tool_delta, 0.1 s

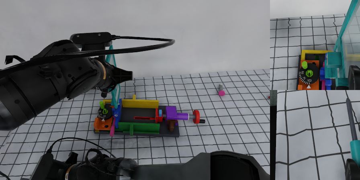R -257 528 140, -72 69 9, 12 0 99, 12. L -81 301 336, 7 71 70, 100 -4 -6, 7. Camera 577, -3 72 69, 100 4 0

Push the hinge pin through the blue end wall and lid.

R501501498499502507488 L497498504500500500493
